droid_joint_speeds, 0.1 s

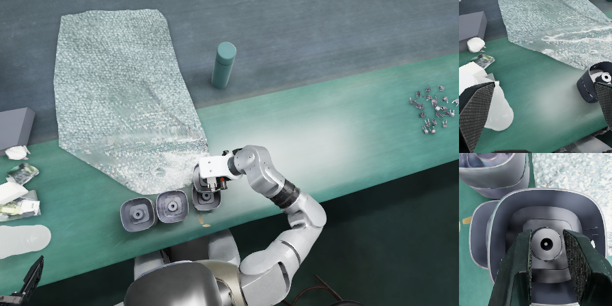R joints -32 -58 20 -22 13 46 72, 238 -110 92, 4 58 -81, 99 -11 -3, 24. L joints 35 63 100 -36 -58 85 -64, 160 279 258, 75 -32 -58, -36 -93 6, 82. Camera 144 -33 847, 18 -20 -96, -27 -95 14

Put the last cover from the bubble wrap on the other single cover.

[-0.03, 0.02, 0.00, 0.02, 0.00, -0.01, 0.00, 0.91, 0.00, 0.00, 0.00, 0.00, 0.00, 0.00, 0.00, 0.00]
